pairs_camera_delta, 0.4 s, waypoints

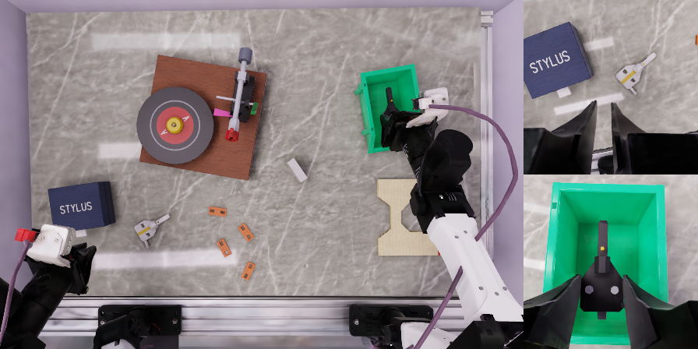R 295 -130 768, -15 -84 51, 98 -18 0, 44. L -338 143 667, 14 -63 77, 98 20 -1, 14. Camera 856, -1 0 -100

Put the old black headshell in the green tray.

R: position x=+2 y=-4 z=+23 rotation rx=+0.5 ry=-0.4 rz=+0.5 grip=-10 | L: position x=+0 y=+0 z=+0 rotation rx=+0.1 ry=+0.0 rz=+0.1 grip=+1
